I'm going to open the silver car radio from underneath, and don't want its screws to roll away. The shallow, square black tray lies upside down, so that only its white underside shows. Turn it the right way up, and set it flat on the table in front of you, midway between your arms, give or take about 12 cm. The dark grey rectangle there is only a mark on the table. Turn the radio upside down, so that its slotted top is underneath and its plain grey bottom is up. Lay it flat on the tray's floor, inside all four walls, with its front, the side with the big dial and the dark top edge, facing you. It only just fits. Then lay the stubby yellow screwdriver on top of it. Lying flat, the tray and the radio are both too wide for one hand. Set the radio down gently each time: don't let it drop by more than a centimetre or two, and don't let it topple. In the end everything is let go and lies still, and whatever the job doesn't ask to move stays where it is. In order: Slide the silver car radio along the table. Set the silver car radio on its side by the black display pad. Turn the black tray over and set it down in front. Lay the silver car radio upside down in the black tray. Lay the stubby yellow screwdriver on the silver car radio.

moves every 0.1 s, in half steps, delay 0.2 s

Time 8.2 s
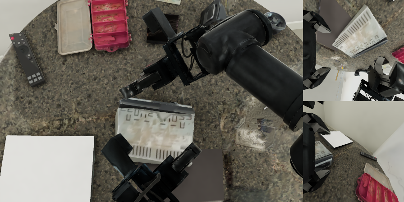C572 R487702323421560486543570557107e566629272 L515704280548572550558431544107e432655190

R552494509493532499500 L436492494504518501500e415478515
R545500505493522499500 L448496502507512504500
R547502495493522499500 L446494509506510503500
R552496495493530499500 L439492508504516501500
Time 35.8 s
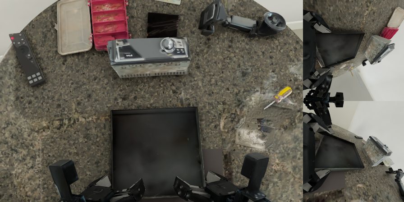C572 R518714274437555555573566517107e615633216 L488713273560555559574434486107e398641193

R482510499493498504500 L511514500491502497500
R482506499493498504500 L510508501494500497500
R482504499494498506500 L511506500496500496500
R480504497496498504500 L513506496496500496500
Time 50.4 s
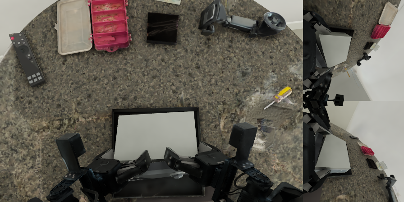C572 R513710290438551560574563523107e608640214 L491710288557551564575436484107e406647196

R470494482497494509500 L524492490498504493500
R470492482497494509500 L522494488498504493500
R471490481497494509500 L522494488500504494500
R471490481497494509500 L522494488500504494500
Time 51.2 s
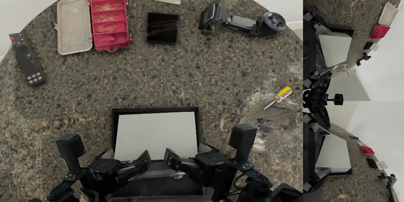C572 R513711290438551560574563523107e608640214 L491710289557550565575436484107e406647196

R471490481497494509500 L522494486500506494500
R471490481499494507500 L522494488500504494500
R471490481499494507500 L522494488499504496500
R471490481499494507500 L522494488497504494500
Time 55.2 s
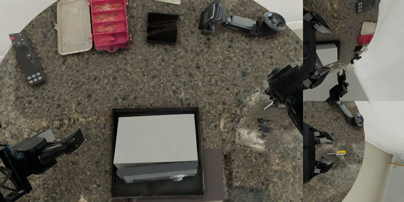C572 R580709323525594522551506414061e605638236 L458689296562548562571432482107e382624199

R507500510497506497500e500490520 L492498503
R502500507e506490514 L494498503
R504498504
hold
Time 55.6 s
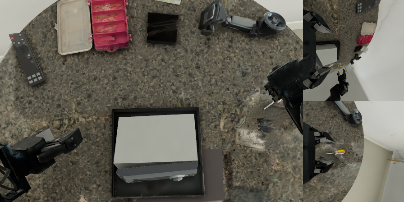C572 R582710324528594519548503412061e604638238 L457689296562548562571432482107e382623199

hold
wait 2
R504512504499494501500
R510526507497488500500
R521542510494484497492
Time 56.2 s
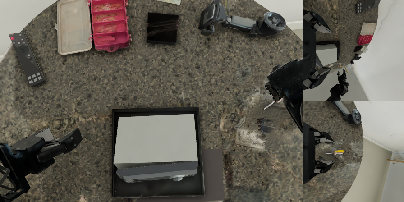C572 R582711324527594519550504413061e605637239 L457689296562548562571432482107e382623199

R521546510494484500492
R517540508494486500494
R509524506497492500500
R504520507499496499495
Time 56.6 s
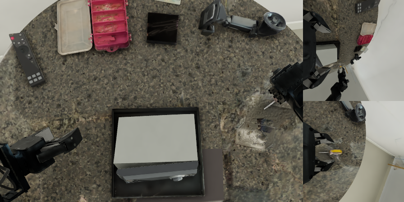C572 R586719326525595519559500419054e604636241 L457689296562548562571432481107e381623199

R503522506
R501522504
R501518504500498500500
R501514504
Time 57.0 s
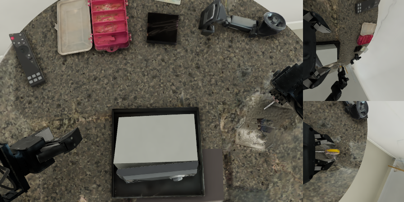C572 R587723327526595519560499420050e603636243 L457689296562548562571432482107e381623199

R501508501
R499510501
R500514503
R500514503
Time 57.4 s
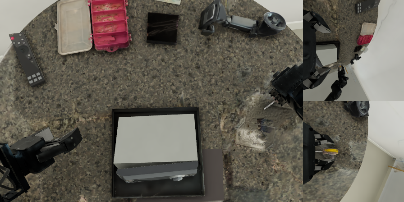C572 R588725327525595519561500421050e602637244 L457689296562548562571432482107e381623199

R500508503499498501460
R499502501500498500460
R497500500500500500470
R497500500500500500488
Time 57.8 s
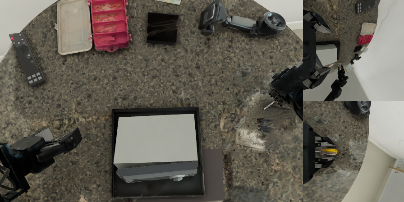C572 R588727328525595519561499421022e601637245 L457689296562548562571432482107e381623199

R497500500500500500487
R497500500500500500487
R499500499
R499500499
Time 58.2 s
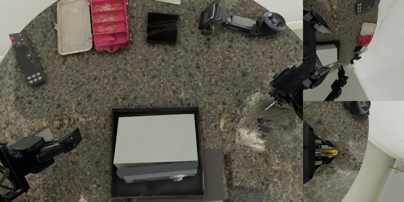C572 R588727328525595519561500421022e601637244 L457689296562548562571432482107e381623199

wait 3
R499486499
R496472499500496500490
R486452497500484500490
R479440493500474500490
R467438491501466501490
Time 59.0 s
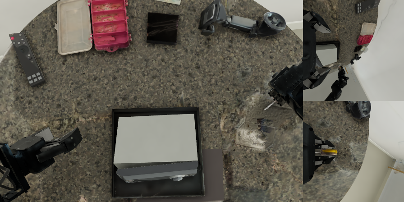C572 R585722327524595519565499424022e603635243 L457689296562548562571432482107e381623199

R464440488500462500490
R454448484500460500490
R450452485501460499490
R442470482503462500490
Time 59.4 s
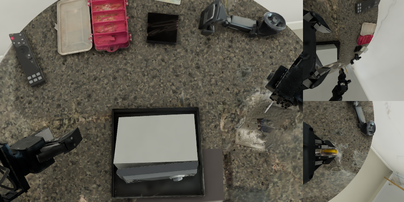C572 R577711324518595525583499444022e609631242 L457689296562548562571432482107e381623199

R435484481501464501490
R450496485500474500490
R449496487500474500490
R436496483500468500490
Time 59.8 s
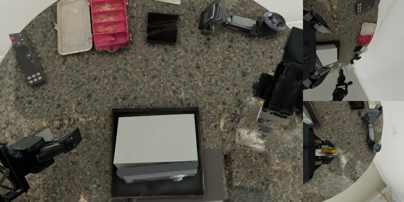C572 R566707320512595529594499465022e611629243 L457689296562548562571432482107e381623199

R442496485501474501490
R442496485501474501490e485512504
R435496481500468500490
R440496484500476503490
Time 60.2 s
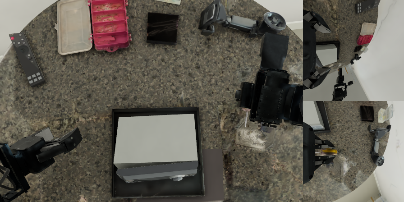C572 R556707317507595531599498484022e609630244 L457689296562548562571432482107e381623199

R443496484500474503490
R437496481500468500490
R442494485501474501490
R440494487500474503490
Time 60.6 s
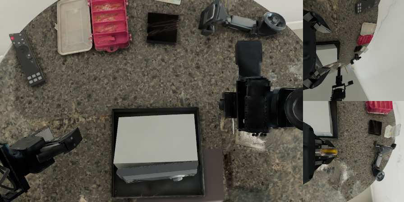C572 R544707312500595531600498504022e605632247 L457689296562548562571432482107e381623199

R435496481500470500490
R445496485500474500490
R443496484500474503490
R436496483501470501490e466512517
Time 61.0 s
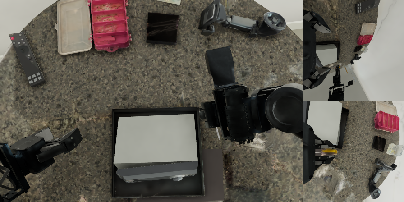C572 R532706308494595530597499523022e601633250 L457689296562548562571432482107e381623199

R443496484500474500490e468514516
R440496484499474501490
R438496484500470500490
R443496484501474501490
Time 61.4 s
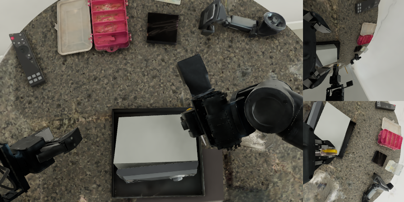C572 R521706305488595529591499541022e595635254 L457689296562548562571432481107e381623199

R446500487501480501490
R446506484500482500490
R445506482499482501490
R467504491499490501490
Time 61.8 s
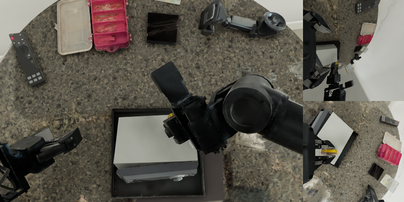C572 R510706301484595527583499555022e589636257 L457689296562548562571432481107e381623199

R477508495
R479514493
R479516490500498500490
R484516490
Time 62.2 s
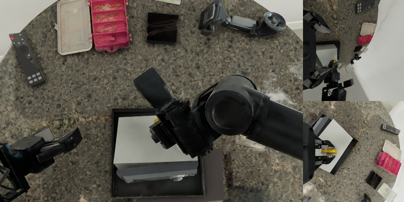C572 R504707300482595526581500559022e584637259 L457689296562548562571432481107e381623199

R486512492
R487510493
R490508496
R494512497
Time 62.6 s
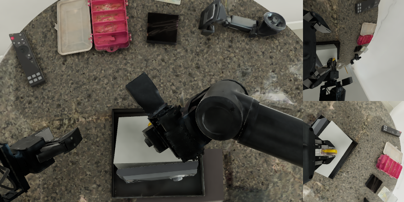C572 R501710299482595526581499559022e582638259 L457689296562548562571432481107e381623199

R496516496
R499514496
R499508496
hold
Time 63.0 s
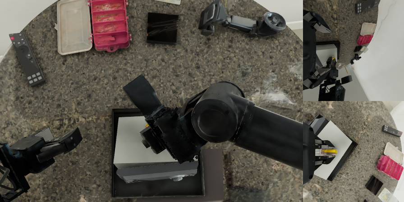C572 R500712298482595526580499559022e581639258 L457689296562548562571432481107e381623199

hold
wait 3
R500500500499498499521
R500500500499498499521
R499498501500500500517
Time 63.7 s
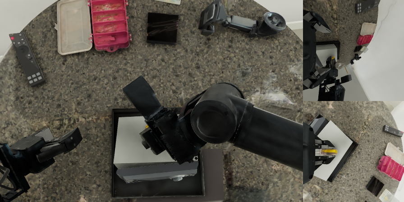C572 R500712298482595525580499560025e580639258 L457689296562548562571432481107e381623199

R500498500500500500505
hold
hold
hold
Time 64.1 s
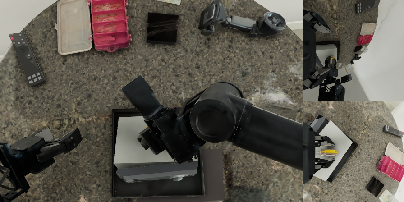C572 R500712298482595525580499560042e581639259 L457689296562548562571432481107e381623199

R501482501500500500508
R501464501500500500508
R521440504501500501519
R540428499503500500515
R566432500503502500518
R578440495501502501510
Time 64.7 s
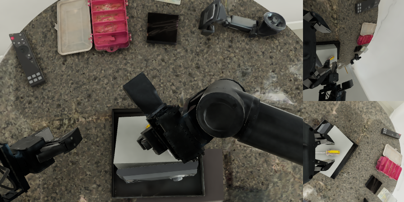C572 R503702296482595525580500560061e585636259 L457689296562548562571432481107e381623199

R572458498501502499510
R552472495501500499505
R525486497e518498487
R510496501e506504491
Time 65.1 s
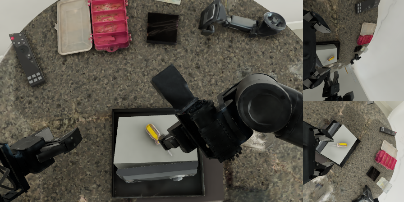C572 R516693295482595525580500560073e596632256 L457689296562548562571432481107e381623199

hold
hold
hold
hold
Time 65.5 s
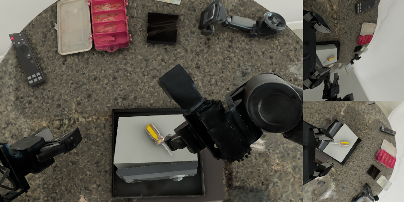C572 R517692295482595525580499560073e597632255 L457689296562548562571432481107e381623199

hold
hold
hold
hold
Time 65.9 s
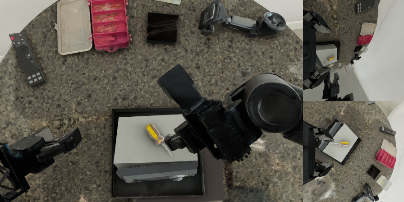C572 R517692295482595525580499560073e597632255 L457689296562548562571432481107e381623199

hold
hold
hold
hold
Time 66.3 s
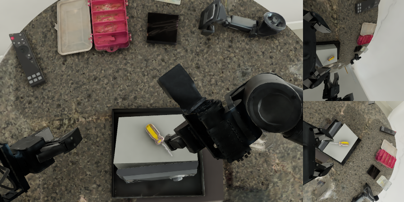C572 R517692295482595525580499560073e597632255 L457689296562548562571432481107e381623199

hold
hold
hold
hold
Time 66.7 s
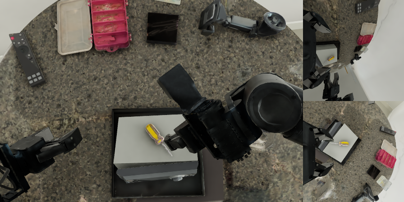C572 R517692295482595525580499560073e597632255 L457689296562548562571432481107e381623199

done
